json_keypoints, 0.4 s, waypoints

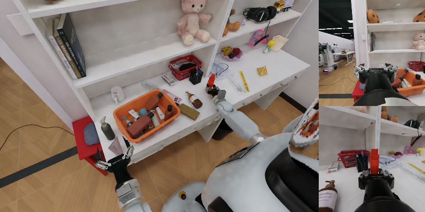R 587 -556 67, 84 -50 -21, -51 -86 1, 39. L 408 274 332, 99 -9 -6, -9 -100 -1, 102. Camera 86 246 895, 51 -33 -79, -55 -84 0
{"right": {"points": [485.9, -495.8, 92.9, 601.5, -530.6, 67.1, 571.5, -581.1, 67.6]}, "left": {"points": [288.5, 284.7, 338.6, 402.6, 213.8, 331.0, 413.2, 335.1, 332.6]}}

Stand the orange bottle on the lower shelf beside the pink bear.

{"right": {"points": [485.8, -495.9, 137.4, 591.9, -547.6, 113.3, 581.7, -564.8, 113.4]}}
